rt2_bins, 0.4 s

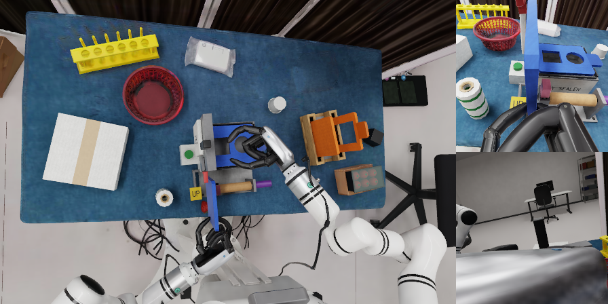R 396 75 282, -9 100 -1, 97 8 -22, 37, tips -12 95 122, -29 125 146, -26 72 85, -38 80 64, -56 81 57. L 229 92 148, 86 5 -51, 11 -99 8, 8, tips 19 99 104, 47 114 133, 41 79 83, 54 82 67, 68 86 54. Camera 348 258 949, 6 -25 -97, 0 -97 25

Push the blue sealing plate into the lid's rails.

0 139 150 137 105 89 135 144 128 128 128 128 128 128 128 128 128 128 128 128 128 128 128 128 128 128 128 128 128 255 128 128 128 128 128 128 128 128 128 128 128 128 128 128 128
